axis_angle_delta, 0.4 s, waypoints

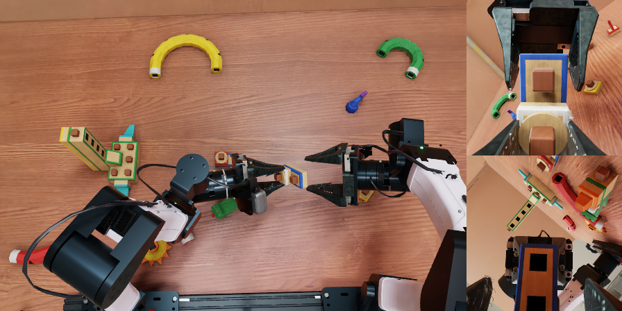R 246 -126 161, 15 93 -33, -77 -9 -63, 62. L 245 -62 156, 15 -99 -8, -79 -7 -61, 30. Camera 19 24 908, 34 1 -94, -2 -100 -1

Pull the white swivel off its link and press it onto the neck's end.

right position: 0.3 2.7 -0.7; rotation: 0.19 0.92 -0.33 3.1; gripper: 6.2
left position: 0.0 0.0 -0.1; rotation: 0.55 0.83 0.00 0.4; gripper: 0.0
